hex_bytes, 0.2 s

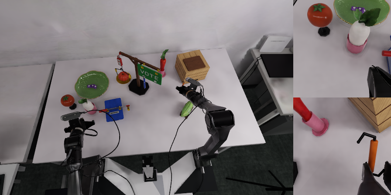R 217 950 593, -16 68 72, 89 42 -19, 21. L -367 830 329, -23 66 72, 96 2 29, 0. Camera 1034, -2 87 49, 100 3 0

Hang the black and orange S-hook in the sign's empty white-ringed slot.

8257397F896184A6F3D93800800800800800800FFF
